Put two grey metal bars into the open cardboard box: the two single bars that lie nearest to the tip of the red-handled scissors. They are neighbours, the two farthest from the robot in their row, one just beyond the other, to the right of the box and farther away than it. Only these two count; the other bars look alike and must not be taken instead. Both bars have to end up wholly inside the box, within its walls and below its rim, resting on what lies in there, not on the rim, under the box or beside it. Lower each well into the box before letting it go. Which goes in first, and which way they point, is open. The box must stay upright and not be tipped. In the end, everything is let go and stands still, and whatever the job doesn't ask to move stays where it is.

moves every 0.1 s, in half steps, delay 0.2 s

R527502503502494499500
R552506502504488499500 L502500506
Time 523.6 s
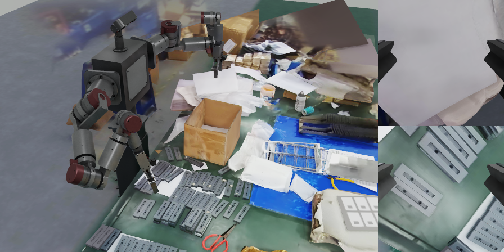C534 R464788551529595491533481407083e413746520 L544765769503600498465499406082e539719815

R585508505507484495490e509494497 L502500506
R605510506507480495490e522496503
R615508505506478493486
R619508510508476493492
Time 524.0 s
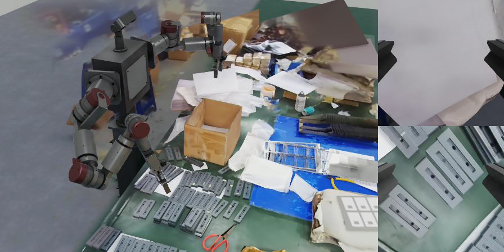C534 R478790553532595497543483411077e416746521 L544765769503600498465499406082e539719815

R619510510511478494489
R617508512511478494493
R618510514511476494489
R618510514509476495492
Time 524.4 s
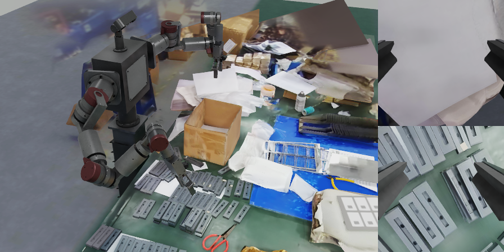C534 R503792553536593508557485419062e425747525 L544765769503600498465499406082e539719815

R618516514509480497490e582498555
R616524515508482497494e585492565
R606540517507488502495
R601546514505492502500
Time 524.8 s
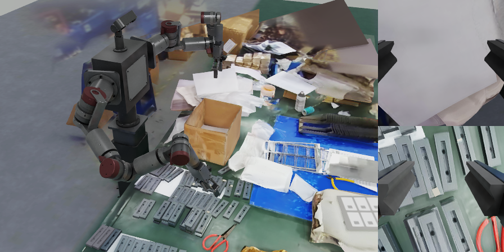C534 R529796554537591519570486430050e440746534 L544765769503600498465499406082e539719815

R572538512503496503500
R546528515
R517518513
R501504515
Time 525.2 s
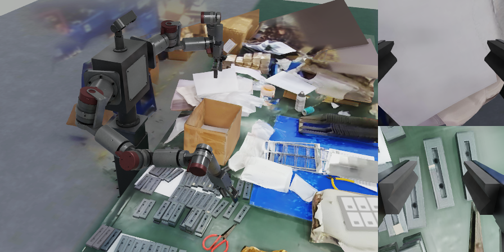C534 R547805553535591521573487433047e455742547 L544765769503600498465499406082e539719815

R498500507e505496509
R498500505e505496509
R498500505
hold
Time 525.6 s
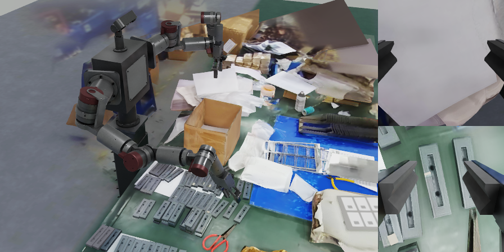C534 R549806555535591522573488433047e458741552 L544765769503600498465499406082e539719815

hold
hold
hold
hold
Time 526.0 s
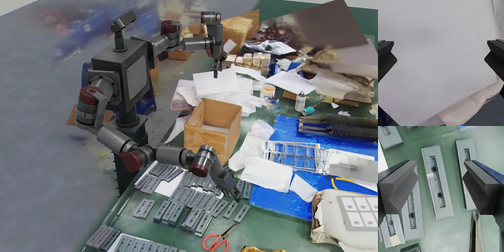C534 R549806555535591522573488433047e458741552 L544765769503600498465499406082e539719815

hold
hold
R506512517
R512522532
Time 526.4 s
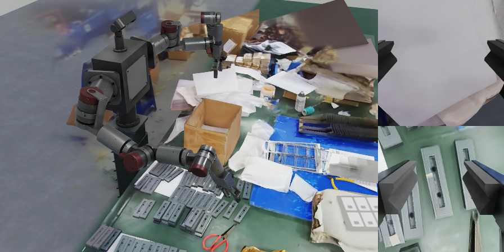C534 R549806555535591522573488433047e458741552 L544765769503600498465499406082e539719815

R514532539501500502500
R515538541
R510534526
R504530511
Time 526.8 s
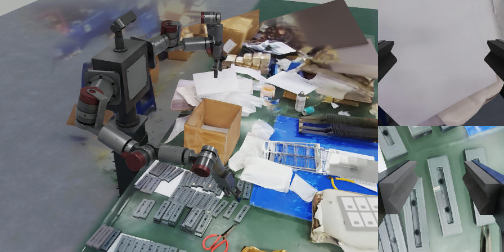C534 R551811561534591523573489433047e459742555 L544765769503600498465499406082e539719815

R501518504
R500506500
hold
hold
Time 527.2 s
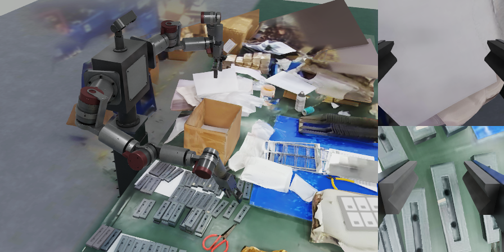C534 R552816564534591523573489433047e460743558 L544765769503600498465499406082e539719815

hold
R502506499
R502512499
R502516499
R501516497
R501516497
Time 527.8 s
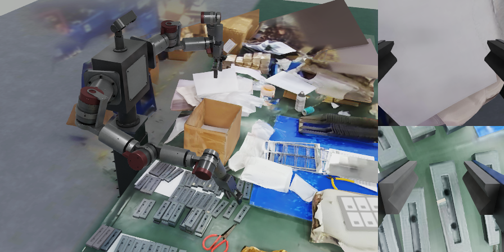C534 R552818563534591523573489433047e460743558 L544765769503600498465499406082e539719815

R502516499498500501500
R502508499498498501460
R502500499500498500460
R502498499500500500466
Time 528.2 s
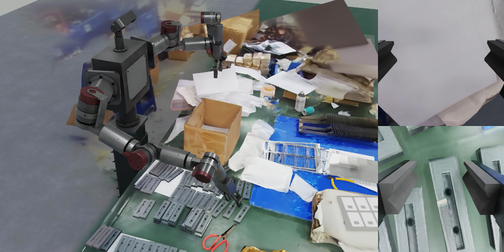C534 R553821563534591522574489433041e460743558 L544765769503600498465499406082e539719815

R500500500500502500471
R500500500500502500471
R497502499500500500471
R498488501
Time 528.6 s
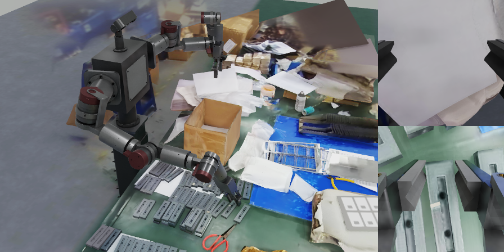C534 R553821563534591522574489433030e461742558 L544765769503600498465499406082e539719815

R500474500
R497456503498500494490
R493444505498500490490
R489454504499498492490
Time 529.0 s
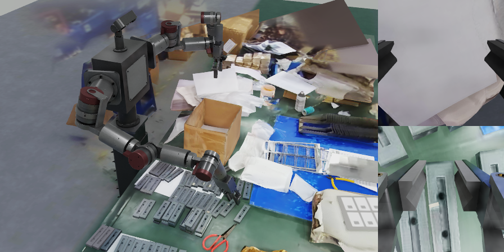C534 R553817564535591522574488433029e460743558 L544765769503600498465499406082e539719815

R488464502497500492490e485524505
R494480502e491516512
R496498501
hold
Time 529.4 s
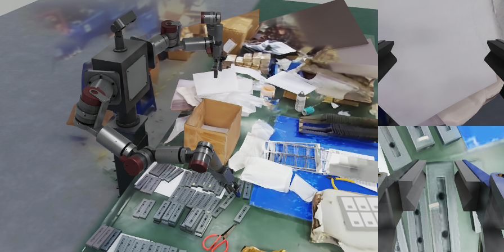C534 R552807564541589521573482434029e456748557 L544765769503600498465499406082e539719815

hold
hold
R497470514503498497490
R494440530505494492490
R489414546506492487490
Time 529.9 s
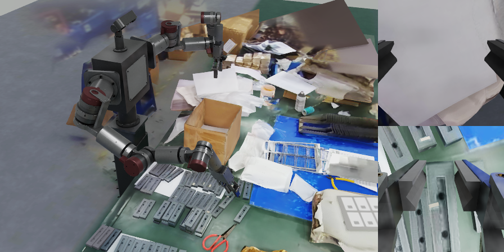C534 R551807565540589521573483434029e456749558 L544765769503600498465499406082e539719815

R485396559507492485490
R481398571507490485490
R479402578508490486490
R477412589507490489490
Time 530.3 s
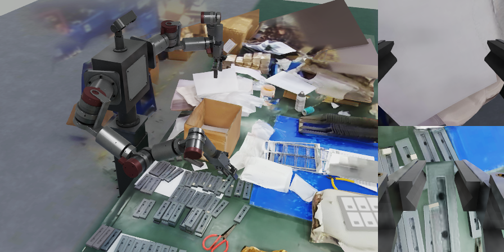C534 R548787576547584528575479437029e455750559 L544765769503600498465499406082e539719815

R476420596505490492490
R474422603507488491490
R475422605507488491490
R481434611506490493490
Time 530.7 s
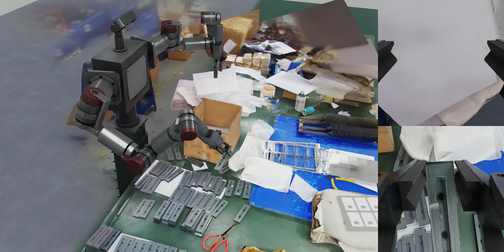C534 R543770595551578536577477441029e458749564 L544765769503600498465499406082e539719815

R486442618506490493490
R495460625505490496490
R503474631506490498490
R510484633504492499490
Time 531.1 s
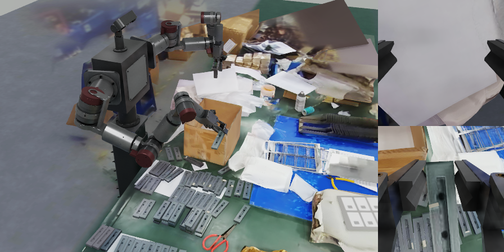C534 R539757618552574543580477445029e463746575 L544765769503600498465499406082e539719815

R513494634504492501490
R515498633504492501490
R512502636504492501490
R503532631501492504490
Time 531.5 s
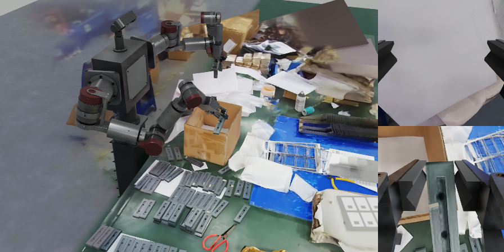C534 R542754644550573548583478448029e464743592 L544765769503600498465499406082e539719815

R501560619496494508490
R499592573489498510490e477502549
R493614539483498511490e483516519
R493626515481500511490
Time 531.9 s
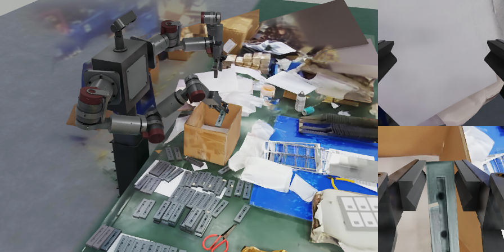C534 R545763668546575548585479452029e459741614 L544765769503600498465499406082e539719815

R494628507481502511490
R493620505483502511490
R496612506484502510490e505504492
R500592506491500510490e512494487
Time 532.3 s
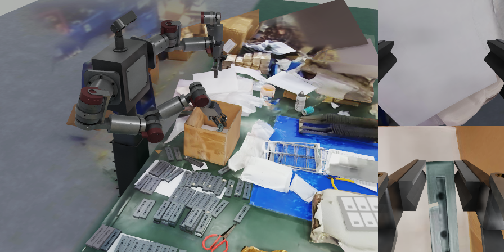C534 R544789671539584537586480454029e457744617 L544765769503600498465499406082e539719815

R506572500494500507490
R507550502496502506490
R505540502496502506490
R501520508499500504514
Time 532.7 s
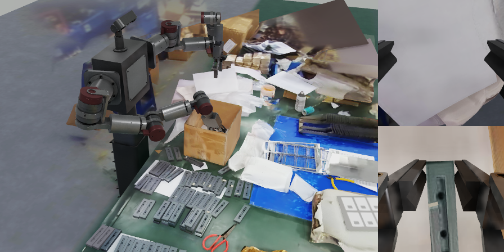C534 R544809672534589530587482454029e458743616 L544765769503600498465499406082e539719815

R502504506499500503514
R501500502499500503512
hold
hold
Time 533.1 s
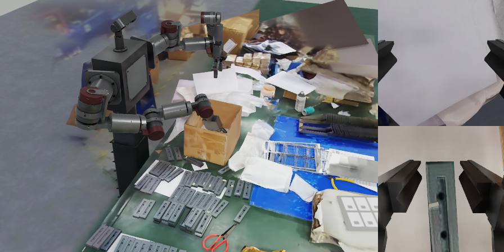C534 R544813672533590530587483454040e457740618 L544765769503600498465499406082e539719815

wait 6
R497472497501500497500
R494444496505498496500
R491414488509498495500
R491390482512500491500
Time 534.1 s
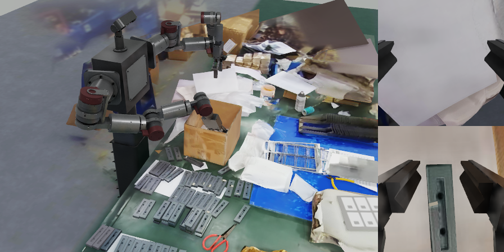C534 R544808673534589531587482454041e457742618 L544765769503600498465499406082e539719815

R493384475514500491500
R494382472516500492500e522502460
R495382463516500492500e529496447
R499384451513498489500
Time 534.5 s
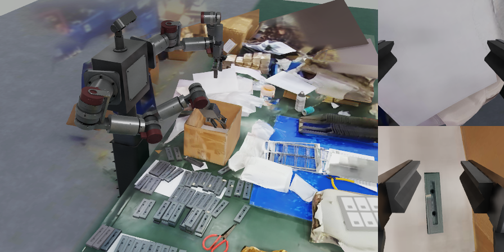C534 R542785669539583539586482453041e456744617 L544765769503600498465499406082e539719815

R499402426511502490500
R494422407508504493500
R494458385504506494509e517510424
R494484374501508496509e509520414
